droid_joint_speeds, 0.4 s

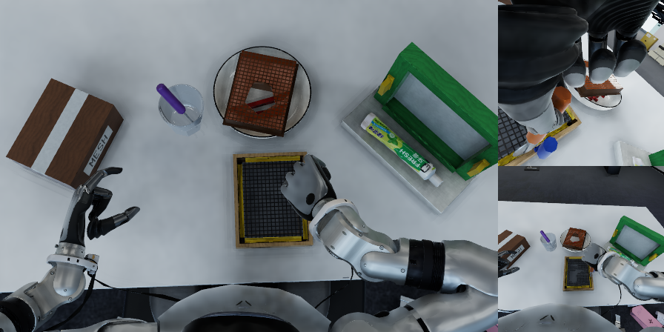R joints -51 -73 75 -54 -51 30 48, 238 -97 120, 14 -23 -96, -69 -72 7, 16, tips 8 -78 134, 6 -107 134, 13 -74 87, 27 -78 83, 40 -81 75. L joints 22 91 -46 -19 -32 -38 44, 224 196 125, 45 -85 -26, 89 44 11, 56, tips -9 61 136, -10 133 133, 5 79 82, 19 82 79, 34 82 75. Camera 61 -6 947, 25 1 -97, 4 -100 0

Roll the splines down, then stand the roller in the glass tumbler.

[-0.12, -0.07, -0.05, -0.08, -0.20, -0.29, -0.26, 1.00, 0.000, 0.000, 0.000, 0.000, 0.000, 0.000, 0.000, 0.000, 0.000, 0.000, 0.000, 0.000, 0.000, 0.000, 0.000, 0.00, 0.00, 0.00, 0.00, 0.00, 0.00, 0.00, 0.30, 0.000, 0.000, 0.000, 0.000, 0.000, 0.000, 0.000, 0.000, 0.000, 0.000, 0.000, 0.000, 0.000, 0.000, 0.000]
